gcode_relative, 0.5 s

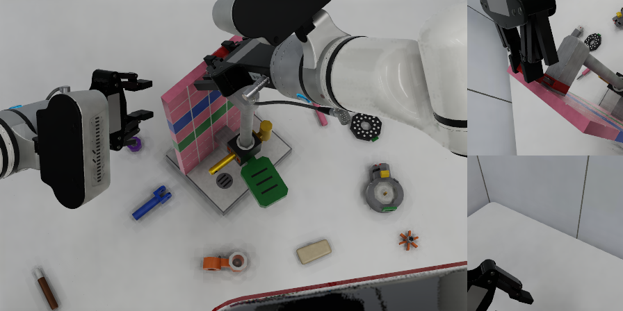R 417 15 297, 57 41 -71, 58 -82 -1, 19. L 410 118 236, 48 -57 -67, -75 14 -65, 30. Camera 100 55 831, 35 -6 -93, -16 -99 0

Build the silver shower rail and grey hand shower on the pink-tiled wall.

T1 G91 G1 X0.0 Y0.0 Z-5.5 A0.0 B0.0 C0.0 S0.0
T2 G91 G1 X0.0 Y0.0 Z0.0 A0.0 B0.0 C0.0 S30.8
